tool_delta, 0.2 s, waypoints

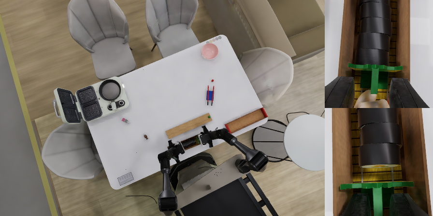R 267 1446 -13, -47 87 -16, -35 -2 94, 14. L 98 1404 -77, 46 87 18, 36 0 -93, 25. Camera 1497, -1 99 15, 100 1 0

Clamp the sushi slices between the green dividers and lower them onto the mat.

R501498502502500500499 L500500500500500500501
